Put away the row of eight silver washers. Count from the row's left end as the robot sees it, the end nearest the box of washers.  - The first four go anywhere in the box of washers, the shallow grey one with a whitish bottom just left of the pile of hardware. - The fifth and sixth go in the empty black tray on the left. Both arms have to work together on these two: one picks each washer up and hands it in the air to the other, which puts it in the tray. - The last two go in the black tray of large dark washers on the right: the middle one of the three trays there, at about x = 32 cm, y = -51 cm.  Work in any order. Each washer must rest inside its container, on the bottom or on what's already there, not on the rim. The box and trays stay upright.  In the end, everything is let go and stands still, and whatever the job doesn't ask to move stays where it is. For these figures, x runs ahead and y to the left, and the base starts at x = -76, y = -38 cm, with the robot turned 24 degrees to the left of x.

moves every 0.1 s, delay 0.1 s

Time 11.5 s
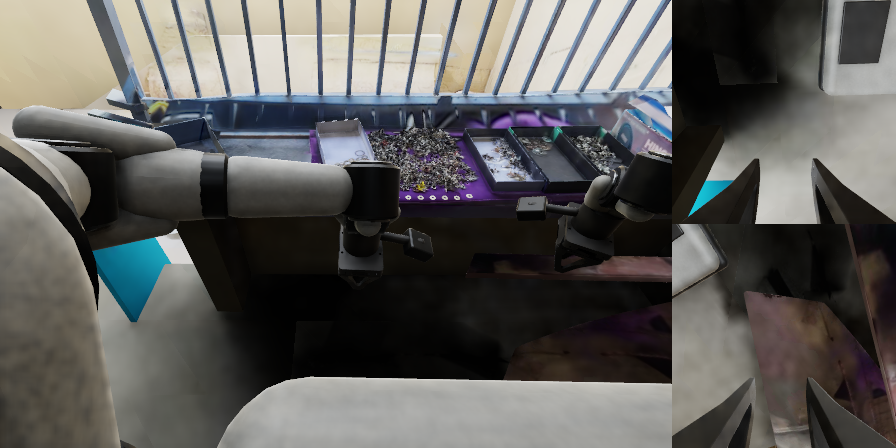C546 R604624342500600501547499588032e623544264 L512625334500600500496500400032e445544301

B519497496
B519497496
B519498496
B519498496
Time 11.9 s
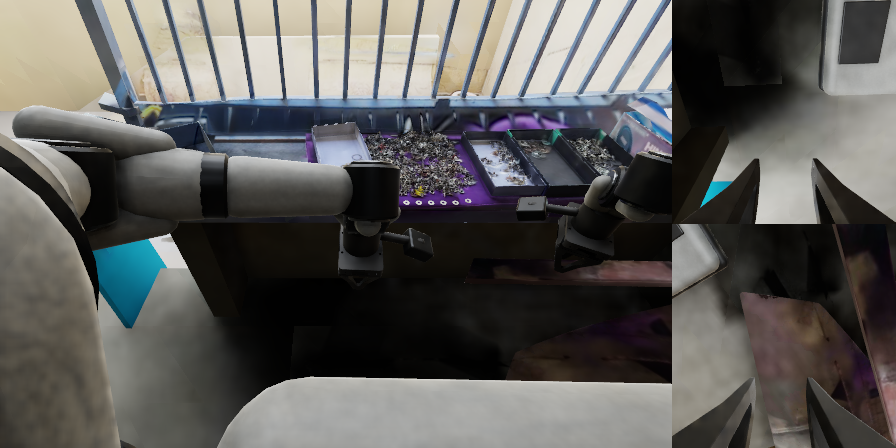C546 R601618342500600501547499588032e620538263 L509619334500600500496500400032e442538302

B519498496
B519498496
B519498496
B519498496
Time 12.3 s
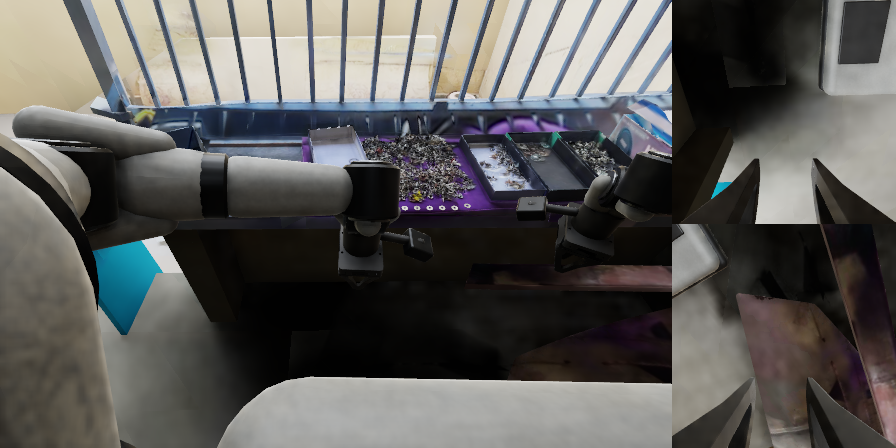C546 R604622347500600501545499589032e625543269 L512624337500600500498500400032e447543303

B519497496
B519497496
B519497496
B519498496
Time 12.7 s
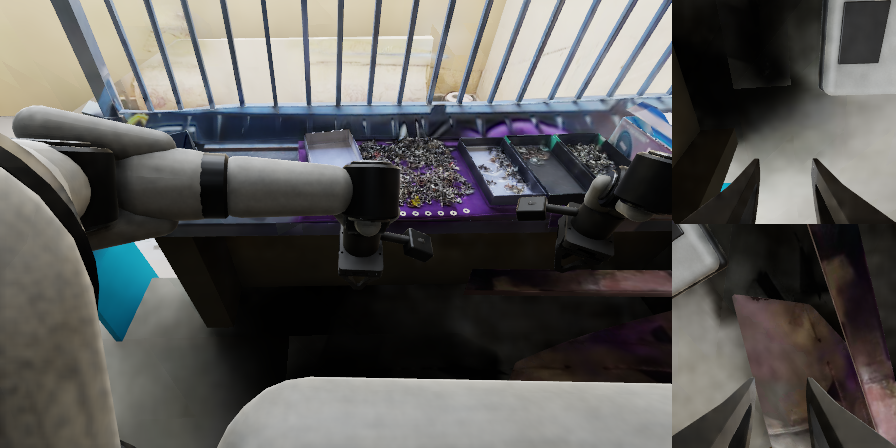C546 R605617342500600501547499588032e624537263 L513618334500600500496500400032e446537301

B518498496
B518498496
B519498496
B519498496
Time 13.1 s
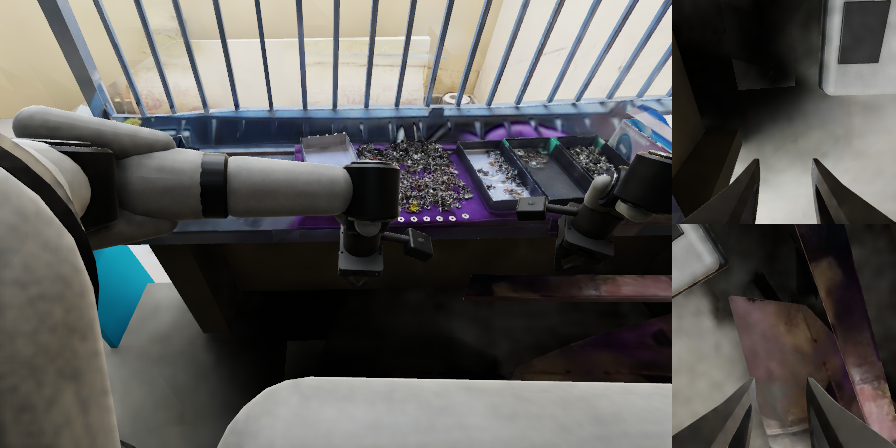C546 R603620341500600501546499589032e623540262 L511621331500600500497500400032e445540298

B519498496
B519498496
B519497496
B519497496
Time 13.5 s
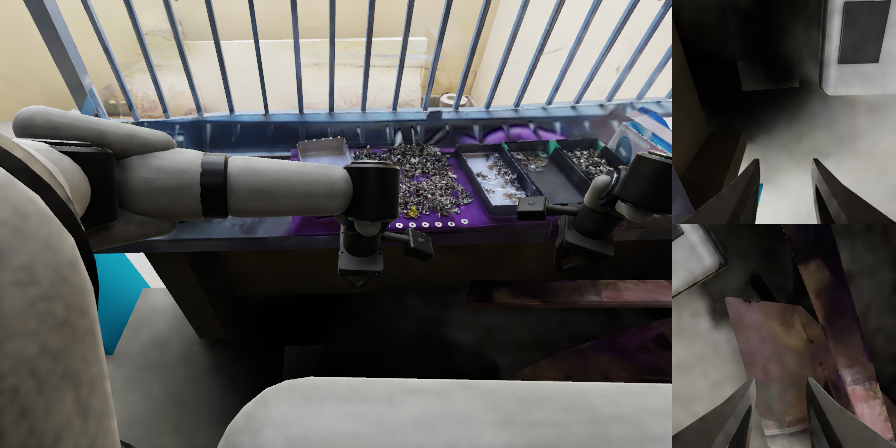C546 R602624338500600501547499588032e621545259 L509626329500600500496500400032e443545296

B519497496
B519498496
B519498496
B519498496
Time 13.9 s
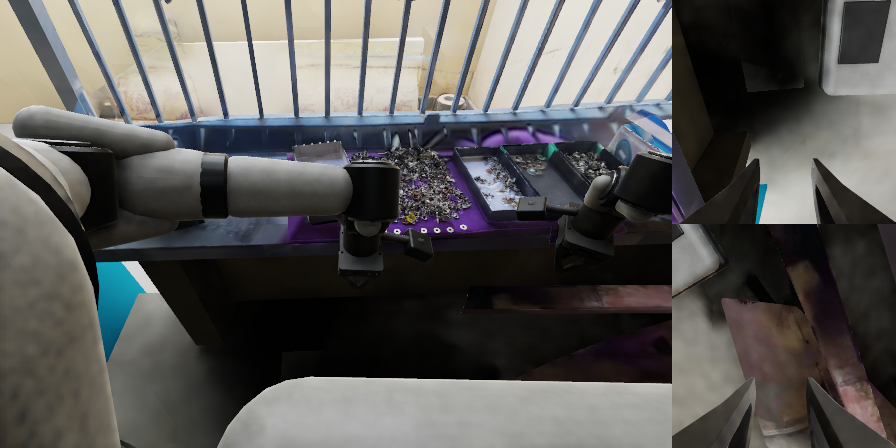C547 R602629345500600501546499589032e623549266 L510630335500600500498500400032e444549301

B519498496
B519498496
B519498496
B519498496
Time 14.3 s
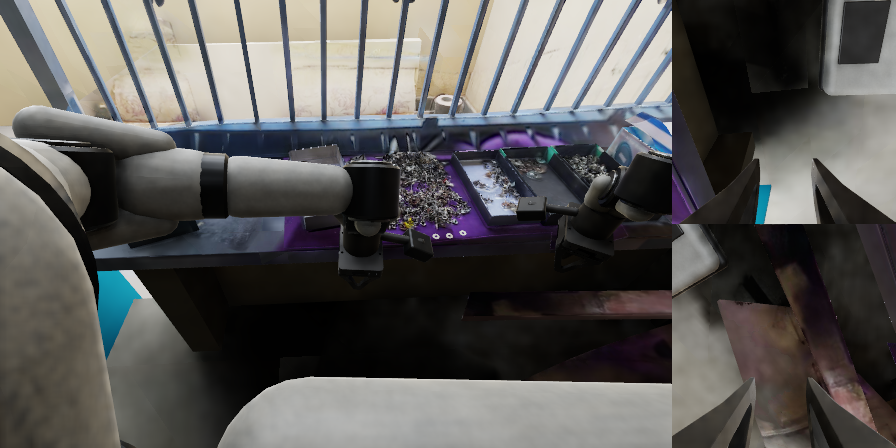C545 R602620344500600501548499588032e620541265 L510622337500600500495500400032e443541305

B519497496
B519497496
B519497496
B519498496
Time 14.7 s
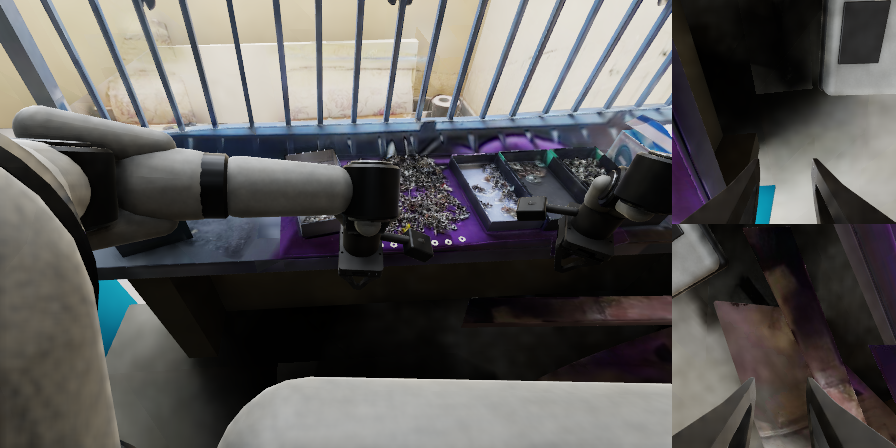C546 R603622342500600501547499588032e621543263 L510624334500600500496500400032e444543302

B519498496
B519498496
B519498496
B519498496
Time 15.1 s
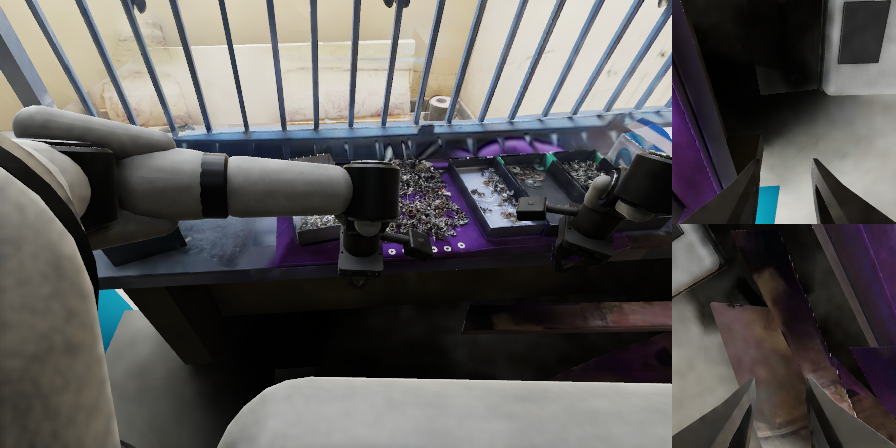C546 R602627340500600501547499588032e621548261 L510629332500600500496500400032e443548299

B519498496
B519498496
B519498496
B519498496
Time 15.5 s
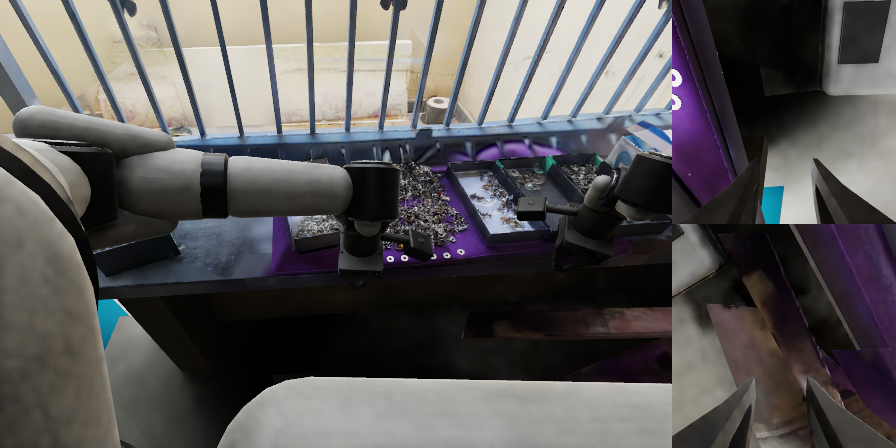C546 R602623342500600501547499588032e621544263 L510625334500600500496500400032e444544301

B519498496
B519497496
B519497496
B519497496
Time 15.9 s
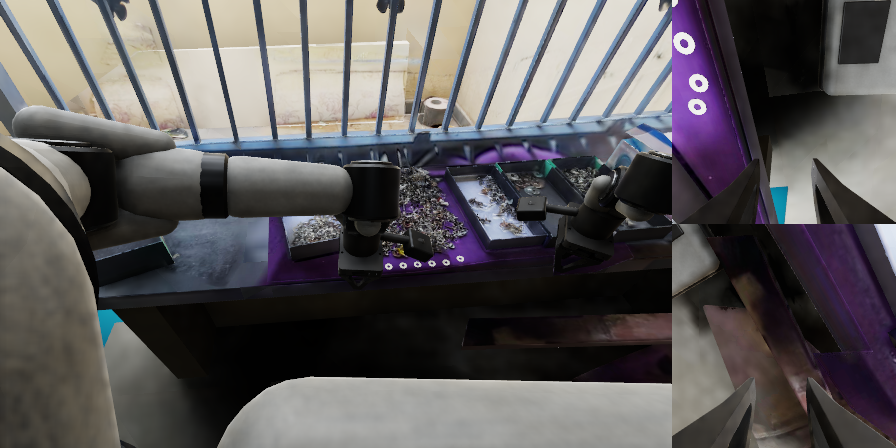C548 R602623339500600501548499588032e620543260 L509624332500600500495500400032e443543299

B519498496
B519498496
B519498496
B519498496
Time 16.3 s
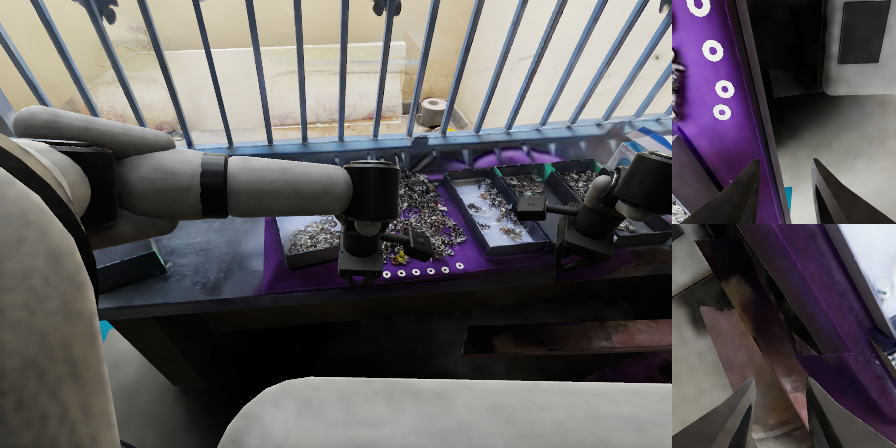C547 R600624342500600501547499588032e619545264 L508626334500600500496500400032e442545302

B519498496
B519498496
B519498496
B519498496
